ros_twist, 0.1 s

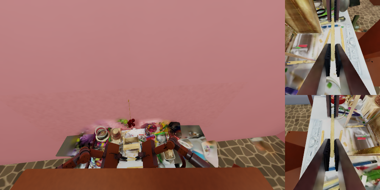R 277 29 70, -3 68 -73, 100 6 1, 7. L 273 120 66, 4 -73 -68, -100 -5 -1, 7. Base. Camera 55 1 871, 75 -1 -66, -1 -100 1

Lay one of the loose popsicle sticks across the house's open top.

right_twist: {linear: {x: 0.019, y: -0.013, z: 0.061}, angular: {x: -0.01, y: 0.01, z: 0.10}}
right_gripper: {position: 0.003}
left_twist: {linear: {x: 0.011, y: -0.014, z: 0.061}, angular: {x: -0.02, y: 0.01, z: 0.10}}
left_gripper: {position: 0.002}
cmd_vel: {linear: {x: 0.000, y: 0.000}, angular: {z: 0.00}}
